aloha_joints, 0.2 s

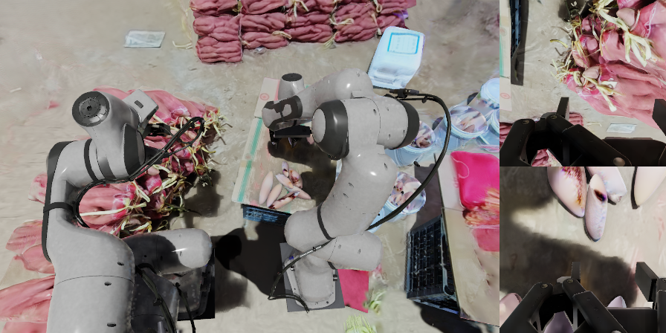R joints -23 18 26 -131 -12 136 15, 478 -190 104, -18 -1 -98, 6 100 -2, 61. L joints 3 -63 7 -161 4 126 6, 346 278 428, 46 1 -89, 1 100 2, 89. Camera -167 7 1138, 47 -3 -88, -7 -100 0
[0.058, -1.093, 0.122, -2.806, 0.066, 2.191, 0.102, 1.00, -0.395, 0.313, 0.462, -2.292, -0.203, 2.382, 0.256, 0.69]

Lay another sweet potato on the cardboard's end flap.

[0.058, -1.093, 0.122, -2.806, 0.066, 2.191, 0.102, 1.00, -0.424, 0.247, 0.479, -2.420, -0.166, 2.449, 0.180, 0.70]
